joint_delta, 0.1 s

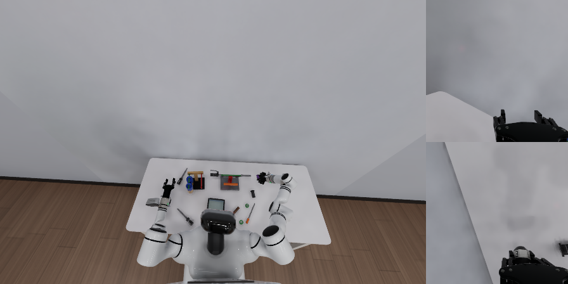R joints 40 100 -39 -36 32 71 65, 492 -354 98, 48 27 -84, -87 28 -40, 30. L joints -20 -118 3 1 -97 -77 135, 455 318 145, 99 -11 3, -11 -89 45, 59. Camera -102 11 1281, 63 -1 -78, -1 -100 0

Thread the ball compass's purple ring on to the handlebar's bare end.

R490498535515530511533470
